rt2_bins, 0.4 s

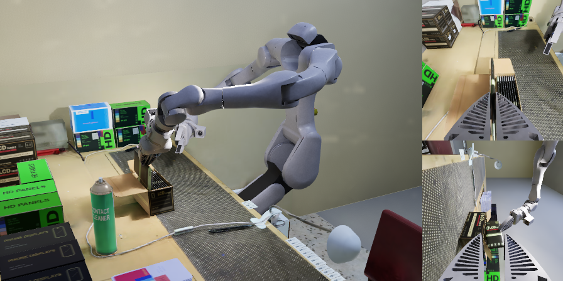R 458 -141 140, 42 91 0, 0 0 100, 44. L 644 94 184, 13 -64 -75, -99 -14 -6, 8. Camera 950 1628 829, -32 -88 -34, -94 34 0

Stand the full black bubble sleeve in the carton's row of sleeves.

0 128 128 128 128 128 128 161 128 123 119 142 130 128 251
